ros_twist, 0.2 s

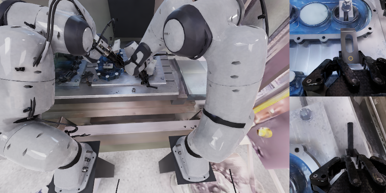R 474 -112 12, -12 -38 -92, -95 30 1, 14. L 644 68 59, 0 -64 -77, -100 0 0, 41. Camera -112 -10 683, 58 -8 -81, -8 -100 5

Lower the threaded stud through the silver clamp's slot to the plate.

right_twist: {linear: {x: 0.057, y: 0.039, z: 0.147}, angular: {x: 0.80, y: -0.13, z: 0.12}}
right_gripper: {position: 0.000}
left_twist: {linear: {x: 0.000, y: 0.000, z: 0.000}, angular: {x: 0.00, y: 0.00, z: 0.00}}
left_gripper: {position: 0.001}
